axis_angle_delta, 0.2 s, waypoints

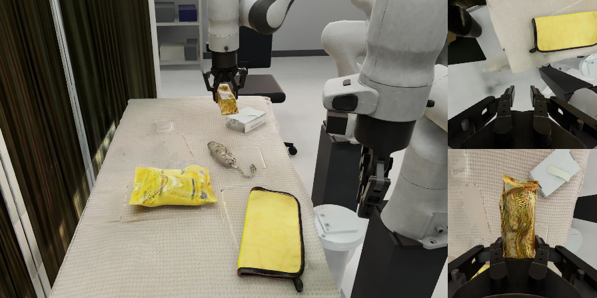R 445 -157 184, -3 -3 -100, -99 -10 3, 48. L 262 503 276, 0 -1 -100, -30 -95 0, 29. Camera 507 967 641, -4 -87 -50, -100 5 0

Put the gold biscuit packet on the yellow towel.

right position: -0.6 3.7 1.7; rotation: 0.47 -0.55 -0.69 3.0; gripper: 4.8
left position: 0.0 0.0 0.0; gripper: 2.9
